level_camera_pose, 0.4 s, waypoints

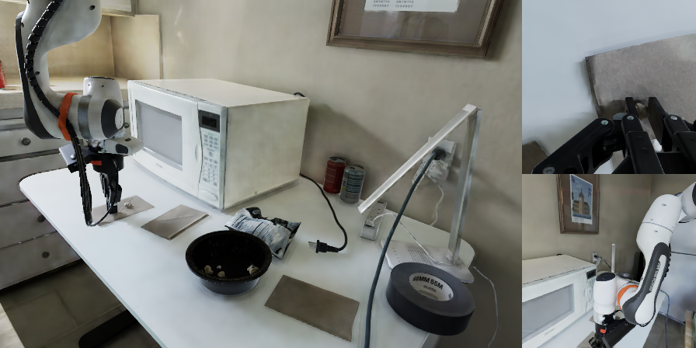R -376 450 800, -1 100 -1, -59 0 81, 17. Camera 471, 3 37 93, 100 -8 0
R406612450499600499441500581017

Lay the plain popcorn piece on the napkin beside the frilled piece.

R406613451500600499440500580017
